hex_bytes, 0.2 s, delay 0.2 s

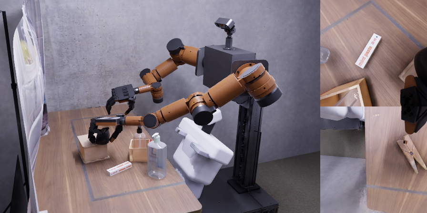R -279 782 2049, -2 97 23, 94 10 -33, 101, tips -93 -62 158, -141 -168 151, -116 -189 148, -38 -91 42, -19 -109 35. L -313 772 1566, -5 100 -4, -92 -6 -39, 56, tips -87 68 153, -123 147 145, -89 155 147, -37 91 42, -18 109 36. Camera 902, 0 34 94, 100 0 0

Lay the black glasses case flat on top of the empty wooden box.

800800800800800800554800800800800800800800800800800800800800800800800800800800800800A61800800800800800800800800800800800800800800800
